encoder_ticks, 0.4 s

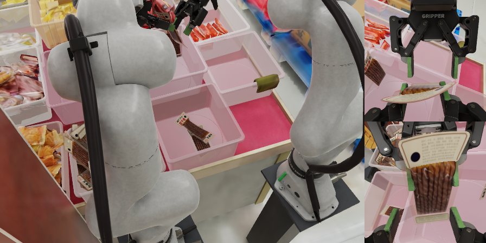R joints 6 25 -7 -92 47 88 -103, 579 -78 353, -33 70 -63, 94 18 -30, 76. L joints -7 12 -6 -111 -62 121 92, 592 -34 378, 4 -80 -60, -93 -25 28, 51. Camera -283 304 1113, 53 -24 -82, -41 -91 0
2116,2335,1970,1006,2585,3048,881,76,1968,2185,1976,784,1338,3428,3090,51

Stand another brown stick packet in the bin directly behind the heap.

2133,2204,1941,802,2492,3156,954,76,1939,2173,1993,797,1466,3496,2861,12
